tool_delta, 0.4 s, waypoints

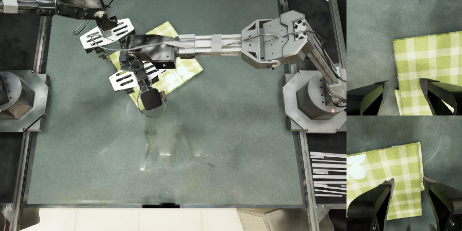R -96 779 313, -3 100 -4, -90 -4 -43, 41. L -183 788 425, 1 100 1, 90 -2 44, 42. Camera 862, 0 96 28, 100 0 0

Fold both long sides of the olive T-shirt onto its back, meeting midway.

R500512512504497488499 L501502506502500488499
